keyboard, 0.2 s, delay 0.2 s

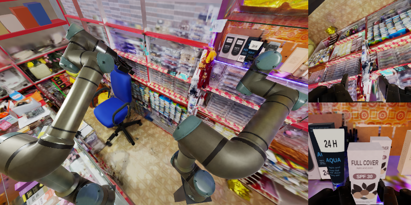R 622 371 649, 58 40 70, 77 0 -64, 46. L -148 381 607, 66 73 18, -33 8 94, 57. Camera 980, -2 74 67, 100 3 0

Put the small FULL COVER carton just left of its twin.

R> d4 f3 w9 x10
